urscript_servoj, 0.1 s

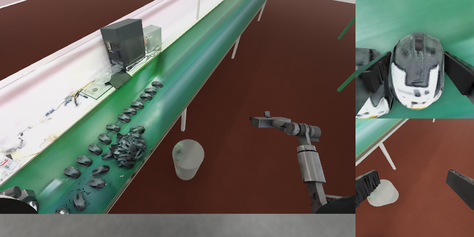R joints 106 -70 -70 -78 12 53 -10, 699 -505 337, 73 0 -69, 1 -100 0, 96. L joints 90 64 -126 -35 -14 34 -14, 285 897 22, 19 17 -97, 68 -73 0, 65. Torso joints 408. Base. Camera 63 2 1153, 61 -1 -79, 0 -100 1
servoj([1.8519, -1.2159, -1.2147, -1.3591, 0.2176, 0.9317, -0.1731]) # right
rq_move(0) # right
servoj([1.5777, 1.1231, -2.1928, -0.6081, -0.2472, 0.6000, -0.2380]) # left
rq_move(83) # left
set_torso([0.408])
set_base([0.000, 0.000, 0.0000])

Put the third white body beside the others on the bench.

rq_move(3) # right
servoj([1.5971, 1.1301, -2.1928, -0.6626, -0.2452, 0.6344, -0.2536]) # left
rq_move(93) # left
set_base([0.000, 0.000, -0.0006])
